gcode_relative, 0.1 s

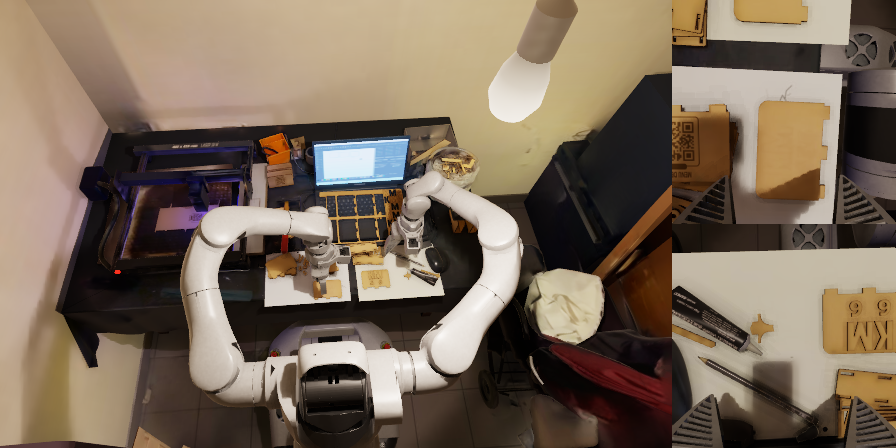R 500 -272 81, -1 0 -100, 3 100 0, 102. L 412 16 67, -1 -1 -100, -100 -5 1, 79. Camera -165 7 1399, 52 -3 -86, -7 -100 0

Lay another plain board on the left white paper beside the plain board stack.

T1 G91 G1 X0.0 Y0.0 Z0.0 A0.0 B0.0 C0.0 S104.2
T2 G91 G1 X12.9 Y22.1 Z-0.7 A0.3 B0.1 C3.4 S80.4
